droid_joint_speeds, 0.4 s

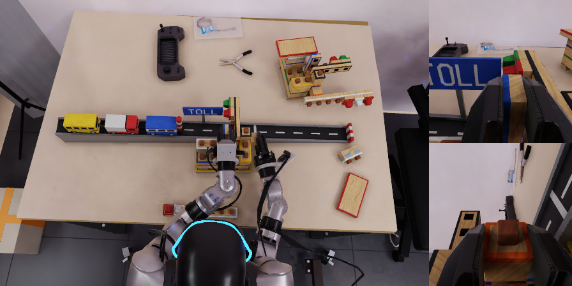R joints -28 4 -26 10 83 31 -4, 406 -121 80, 97 24 0, 0 0 -100, 31. L joints -46 -6 -32 7 -14 21 53, 400 -18 153, 100 5 0, 5 -100 0, 16. Camera 49 -6 985, 34 2 -94, 6 -100 0

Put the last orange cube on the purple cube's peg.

[-0.01, 0.01, -0.01, 0.01, 0.00, 0.03, -0.01, 0.37, 0.00, 0.00, 0.00, 0.00, 0.00, 0.00, 0.00, 1.00]
